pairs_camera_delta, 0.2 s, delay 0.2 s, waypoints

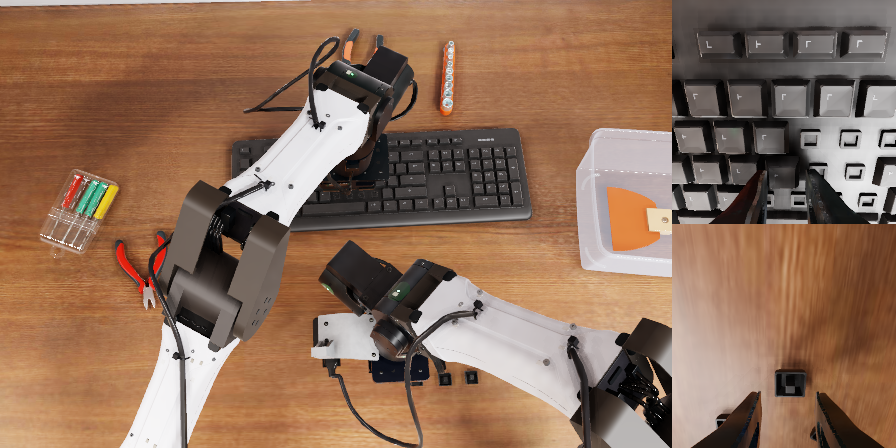R 69 161 864, -2 35 94, -5 -94 35, 27. L 13 -60 952, -5 31 95, 100 -3 6, 20. Camera 897, 1 -36 -93

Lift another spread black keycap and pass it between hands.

R: position x=+0 y=-1 z=+0 rotation rx=+0.0 ry=+0.0 rz=+0.1 grip=-1 | L: position x=+6 y=-27 z=-39 rotation rx=+5.1 ry=+3.4 rz=-1.3 grip=+1
